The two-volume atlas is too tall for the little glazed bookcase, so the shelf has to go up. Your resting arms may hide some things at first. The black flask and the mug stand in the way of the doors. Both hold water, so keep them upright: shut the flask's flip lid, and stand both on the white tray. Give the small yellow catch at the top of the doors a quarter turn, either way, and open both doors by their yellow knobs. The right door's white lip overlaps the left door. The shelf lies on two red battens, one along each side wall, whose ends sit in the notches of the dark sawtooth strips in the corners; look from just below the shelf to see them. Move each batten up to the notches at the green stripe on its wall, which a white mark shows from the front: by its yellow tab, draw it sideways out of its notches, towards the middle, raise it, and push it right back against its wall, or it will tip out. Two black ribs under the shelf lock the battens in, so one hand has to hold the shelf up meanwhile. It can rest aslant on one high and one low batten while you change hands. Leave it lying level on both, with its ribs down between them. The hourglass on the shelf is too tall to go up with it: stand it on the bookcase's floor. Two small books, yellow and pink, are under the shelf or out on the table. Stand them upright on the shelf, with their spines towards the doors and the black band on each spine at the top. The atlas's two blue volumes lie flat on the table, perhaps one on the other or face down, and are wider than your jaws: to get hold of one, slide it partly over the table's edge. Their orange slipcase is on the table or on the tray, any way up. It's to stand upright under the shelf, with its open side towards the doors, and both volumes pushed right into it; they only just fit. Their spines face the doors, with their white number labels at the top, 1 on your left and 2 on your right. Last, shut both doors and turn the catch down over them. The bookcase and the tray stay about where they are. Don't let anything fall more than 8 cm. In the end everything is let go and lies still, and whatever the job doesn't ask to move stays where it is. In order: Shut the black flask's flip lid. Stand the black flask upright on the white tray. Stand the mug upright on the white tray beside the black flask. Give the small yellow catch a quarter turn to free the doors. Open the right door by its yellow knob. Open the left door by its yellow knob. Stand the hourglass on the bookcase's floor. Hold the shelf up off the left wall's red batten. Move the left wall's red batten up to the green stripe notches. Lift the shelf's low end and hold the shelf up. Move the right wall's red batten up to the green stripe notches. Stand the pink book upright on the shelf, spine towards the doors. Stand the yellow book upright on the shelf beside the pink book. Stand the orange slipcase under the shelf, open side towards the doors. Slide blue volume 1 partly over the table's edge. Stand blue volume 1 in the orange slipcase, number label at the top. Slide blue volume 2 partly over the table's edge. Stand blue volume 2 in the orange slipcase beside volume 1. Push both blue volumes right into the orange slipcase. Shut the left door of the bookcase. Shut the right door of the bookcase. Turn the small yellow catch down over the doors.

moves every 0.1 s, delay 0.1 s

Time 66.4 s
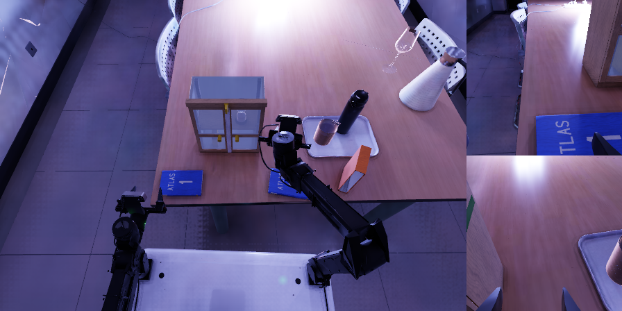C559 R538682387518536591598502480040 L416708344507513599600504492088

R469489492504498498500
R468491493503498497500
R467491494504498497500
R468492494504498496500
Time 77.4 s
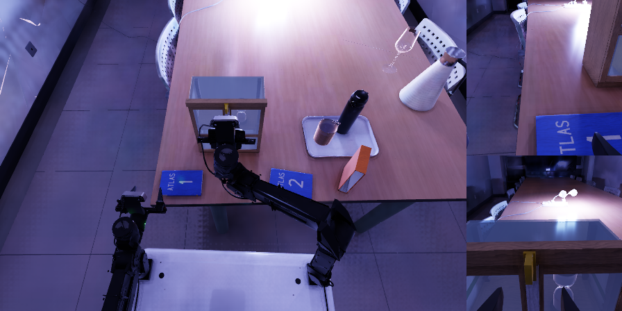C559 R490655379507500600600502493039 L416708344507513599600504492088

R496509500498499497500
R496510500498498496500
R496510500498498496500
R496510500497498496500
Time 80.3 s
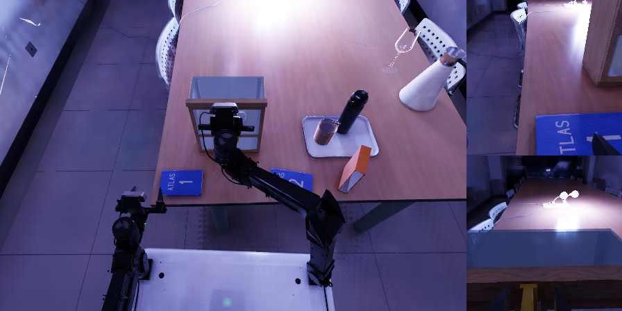C559 R490656391507500600600501493028 L416708344507513599600504492088

R497507501498499498492
R498507500498499498492
R498507500498499498492
R498507500499499498492
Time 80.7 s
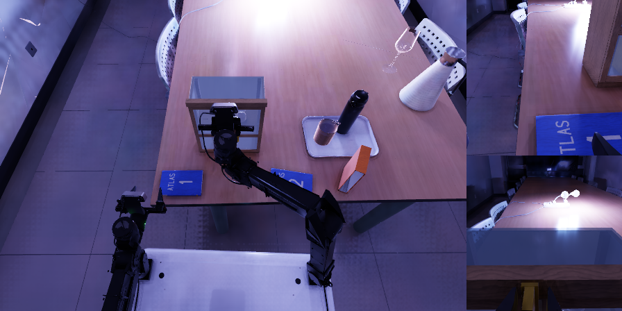C559 R490656391506501600600501494017 L416708344507513599600504492088

R498507500499499498493
R498506500499499498494
R499506500498500498495
R500506501498501498495
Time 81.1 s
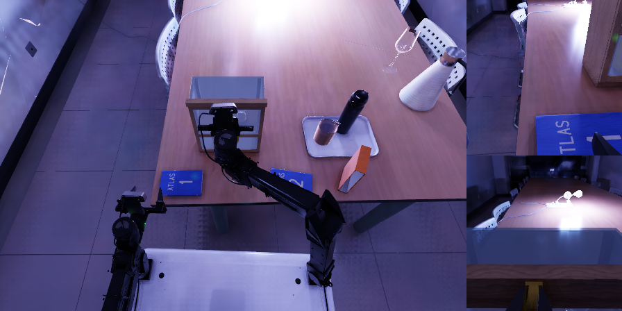C559 R489656391505500600600501495007 L416708344507513599600504492088

R501506501498501498495
R501506501498501498495
R500506500498501498506
R500506500
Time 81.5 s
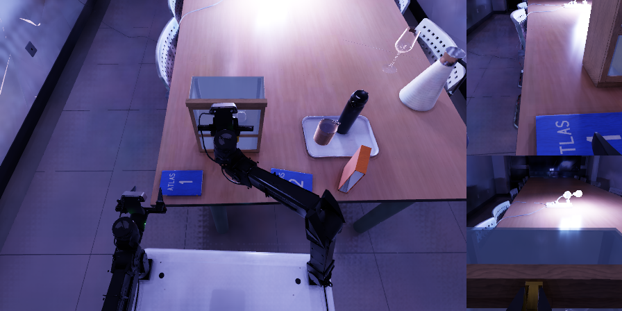C559 R489656391505500600600501495007 L416708344507513599600504492088

R501506501
R501506501
R501506500
R500506500
R501506501
R501506501
R501506501
R501506501
R501506501
R500506500
R500506500
R501506501
R501506501
R500506500
R500506500
R501506501
R501506501
R501506501
R501505500
R500506500
R500506500
R501506501
R501505501
R501505501499501480500
R500506500499501462500
R500505500499501452500
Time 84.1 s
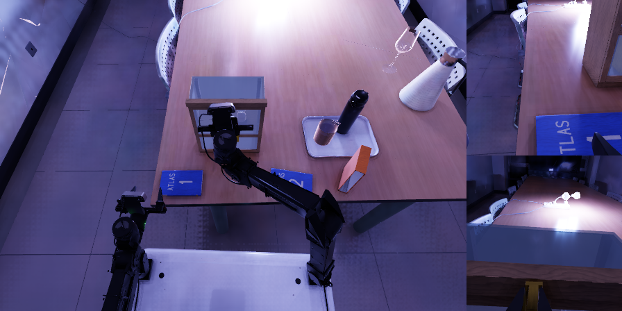C559 R489656391505500600599488495007 L416708344507513599600504492088

R501505500499502449500
R502506500499502448500
R502505500499503449500
R503505500499503449500
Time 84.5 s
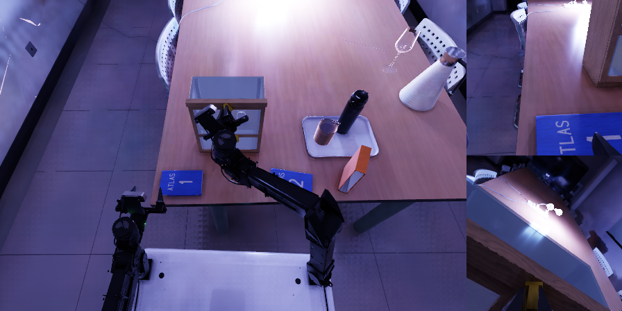C559 R489657391504498600574433496007 L416708344507513599600504492088

R504504500499503449500
R504504500499503448500
R504504500500504449500
R505503500500504467500
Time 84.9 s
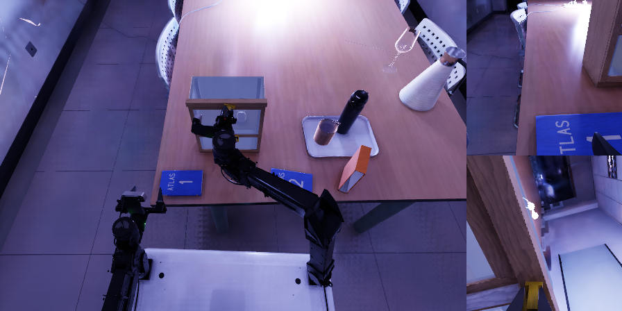C559 R489657391502497600519402496007 L416708344507513599600504492088

R505502500500503486500
R505501500500503496500
R505501500500503499500
R505501500
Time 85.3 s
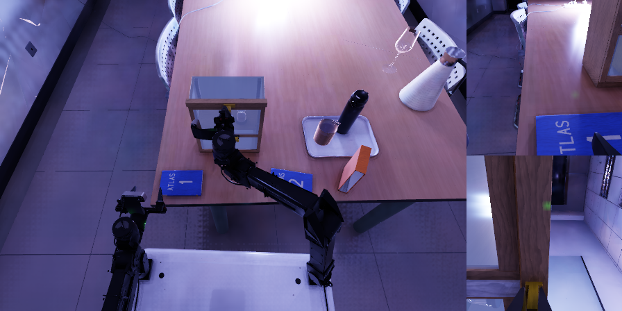C559 R489658391502496600499400496007 L416708344507513599600504492088

R505501500
R505501500
R505501500
R505501500500503500533
R505501500499503500533
R497501500500498500521
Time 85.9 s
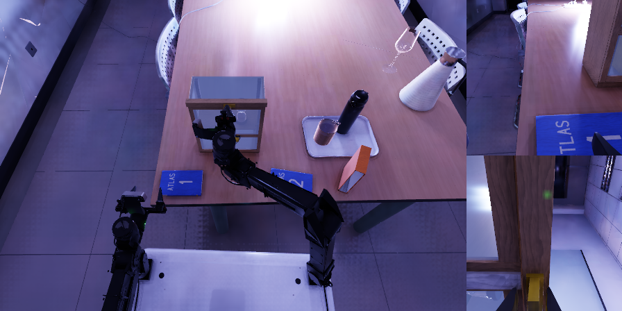C559 R491658391507496600499400496026 L416708344507513599600504492088

R494500500500496500505
R493500500500496500500
R493499500500496500500
R493499500500496500500
R493499500500496500500
R494499500500496500500
R493499500500496500500
R493499500500496500500
R493499500500496500500
R494499500500496500500
R494499500500496500500
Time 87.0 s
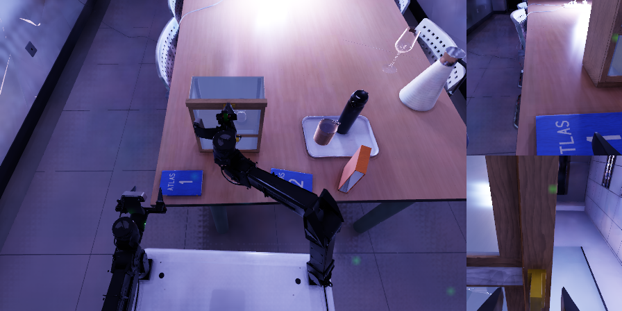C559 R492658391508497600499400497039 L416708344507513599600504492088

R495499500500497500500
R495499500
R495499500
R495499500
R495500500
R495500500
R496500500
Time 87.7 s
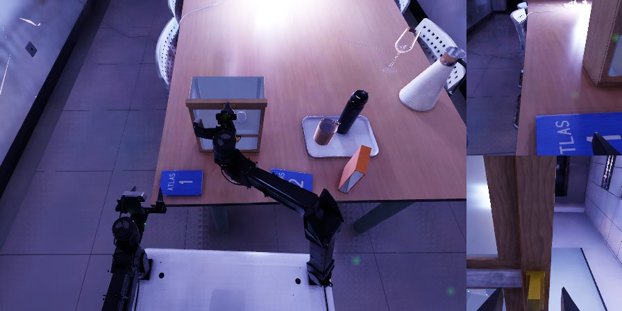C559 R492658392507496600499400496039 L416708344507513599600504492088

R496500500
R496500500
R496500500
R496501500
R497501500
hold
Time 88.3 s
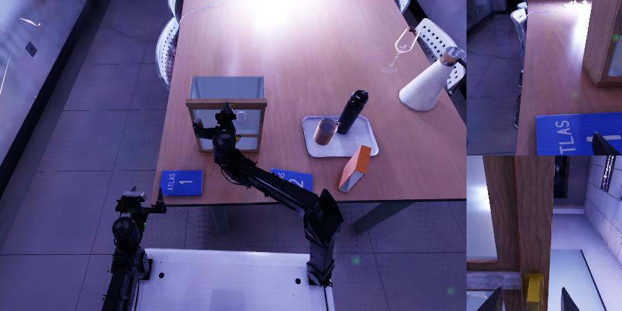C559 R491658392506496600499400496039 L416708344507513599600504492088

hold
R499501492
R499501484
R501506473500498500500
R504509467
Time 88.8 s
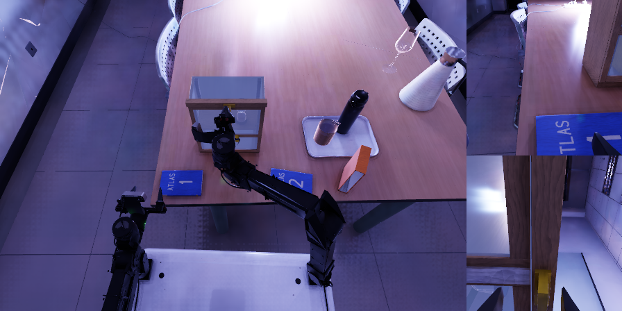C559 R490660388504498600498400498039 L416708344507513599600504492088

R504505478
R506514492501498501500
R510526499501496501500
R510532501501494501500
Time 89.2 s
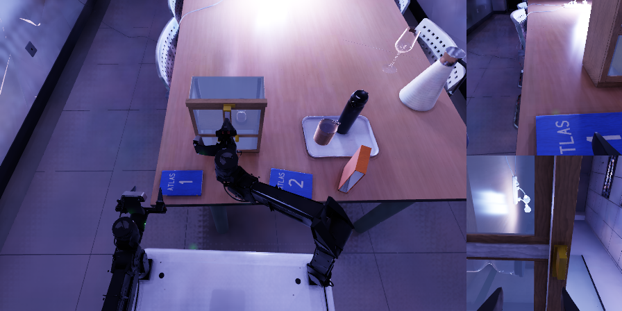C559 R491666380502498600497400498039 L416708344507513599600504492088

R508530500501493502500
R508529500502493503500
R509529500502493503500
R508531501502494502500
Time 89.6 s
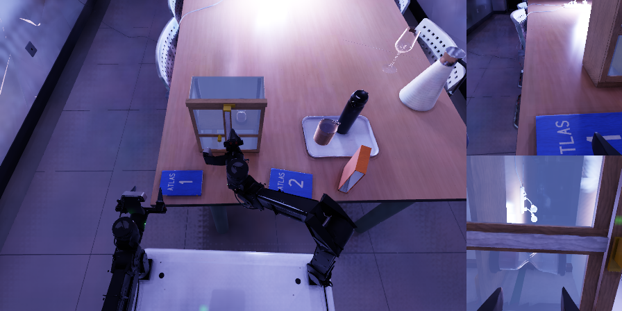C559 R495680381493498600497400498039 L416708344507513599600504492088

R507533501501494502500
R507530500501494501500
R505518500502495502500
R504514500502496502500
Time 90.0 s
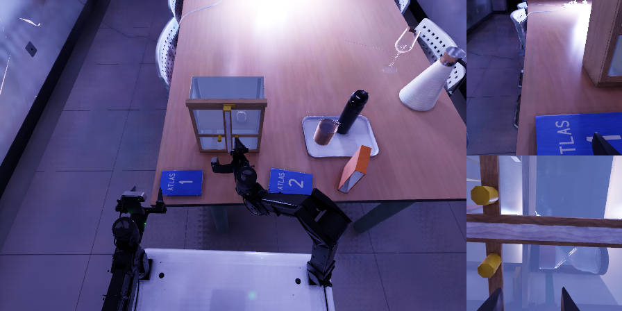C559 R498692381486498599498400498039 L416708344507513599600504492088

R504514500501497502500
R504515500501497501500
R504512500
R503509500501498501500
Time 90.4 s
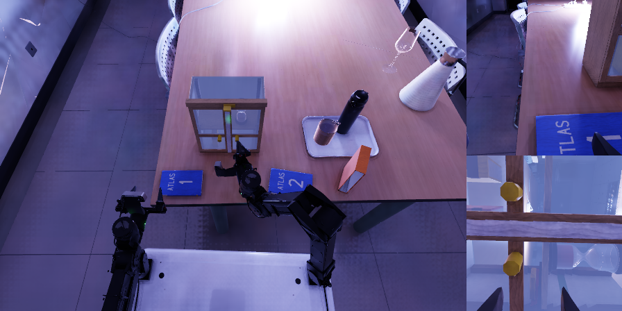C559 R500698381483497598499400497039 L416708344507513599600504492088

R503507499
R503507499500498500500
R502508500
R502508500500498501500
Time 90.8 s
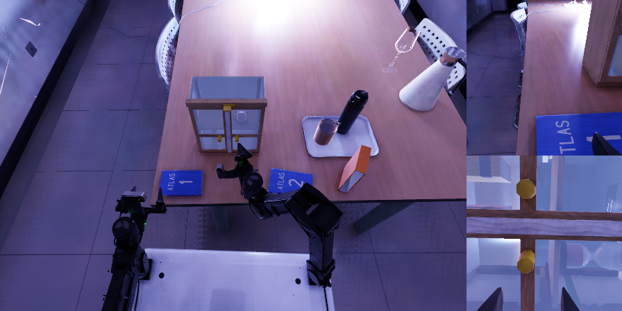C559 R500701381481497598499400497039 L416708344507513599600504492088

R503508499
R502504499
hold
hold
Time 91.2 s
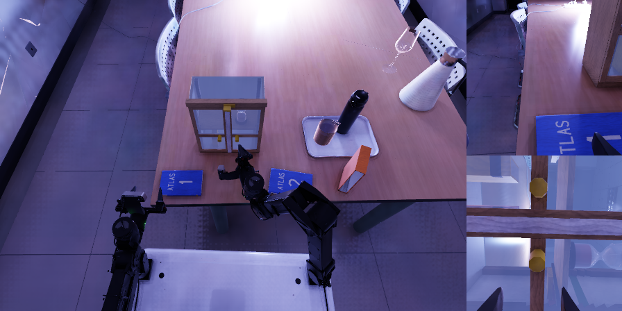C559 R501704381479497598499400497039 L416708344507513599600504492088

hold
hold
R499500507
R498499515
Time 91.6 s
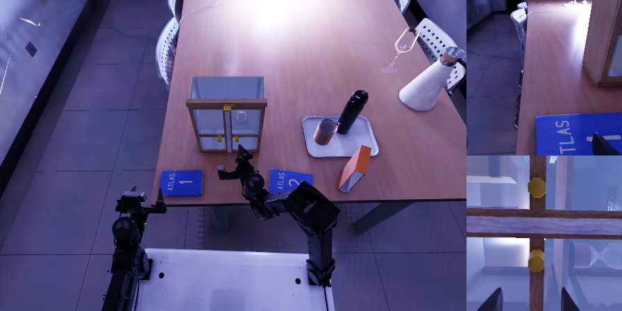C559 R501703381479497598500400497039 L416708344507513599600504492088

R496499518
R496501516
R496502513
R497501511
